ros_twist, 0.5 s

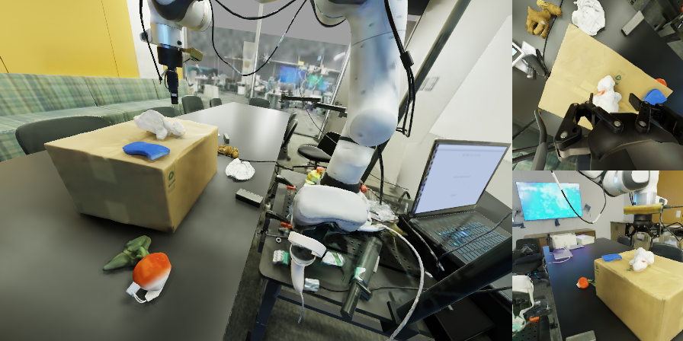R 655 11 389, -1 -1 -100, -62 78 0, 83. Camera 194 565 512, 17 -86 -49, -95 -27 15

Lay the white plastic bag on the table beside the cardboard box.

twist: {linear: {x: 0.002, y: 0.009, z: -0.001}, angular: {x: 0.01, y: 0.00, z: 0.04}}
gripper: {position: 0.082}
